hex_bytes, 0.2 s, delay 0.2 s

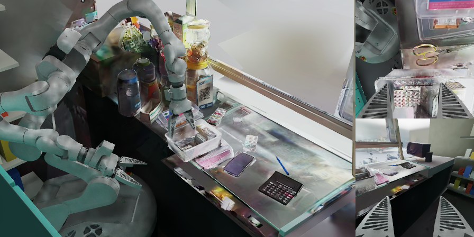R -147 1137 1248, 92 37 -9, -9 -1 -100, 119. L 21 1149 1567, 10 99 -14, 82 0 57, 118. Camera 1236, 0 56 83, 100 0 0

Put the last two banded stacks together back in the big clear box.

8008008008008008000317F18037A97FC80C80D251
